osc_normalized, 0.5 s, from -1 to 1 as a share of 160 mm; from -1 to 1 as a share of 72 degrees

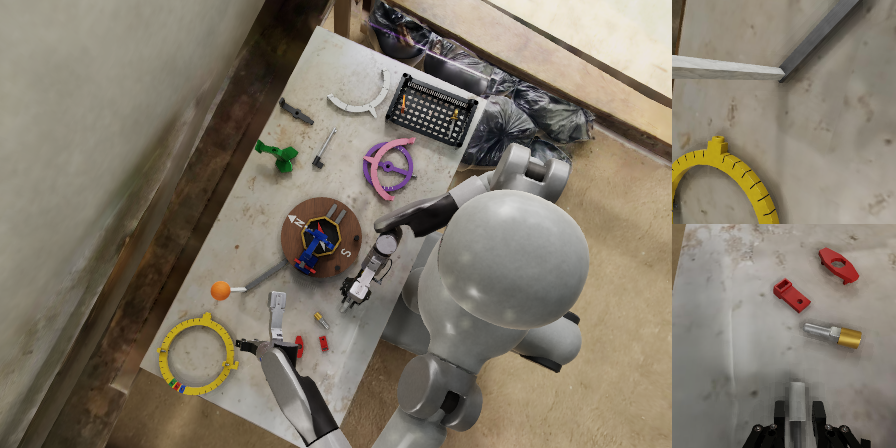R 203 153 38, 10 80 -59, 99 -13 0, 21. L 411 374 104, 46 13 -88, -83 -28 -48, 30. Camera 256 127 1434, 6 -12 -99, -91 -42 0

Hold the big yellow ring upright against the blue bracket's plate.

[-0.004, 0.003, -0.002, 0.000, 0.000, 0.000, 0.42, 0.122, 0.410, 0.112, 0.271, 0.209, -0.271, 0.11]
